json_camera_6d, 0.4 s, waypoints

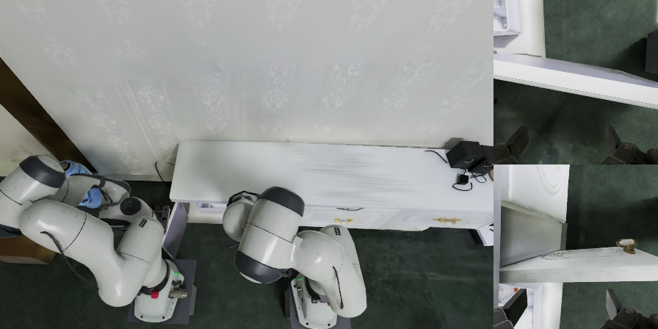R 113 273 1311, 4 33 94, 5 94 -34, 88. L -425 290 1347, -2 41 91, -4 91 -41, 88. Camera 1565, 3 -51 -86
{"right": {"position": [0.113, 0.273, 1.311], "rotation": [0.998, -0.063, -0.021, 0.052, 0.940, -0.336], "gripper": 0.088}, "left": {"position": [-0.425, 0.290, 1.347], "rotation": [0.999, 0.044, -0.002, -0.040, 0.910, -0.414], "gripper": 0.088}}

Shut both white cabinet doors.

{"right": {"position": [0.191, 0.295, 1.311], "rotation": [1.000, 0.030, 0.004, -0.024, 0.875, -0.483], "gripper": 0.088}, "left": {"position": [-0.425, 0.290, 1.347], "rotation": [0.999, 0.045, -0.004, -0.042, 0.910, -0.413], "gripper": 0.088}}
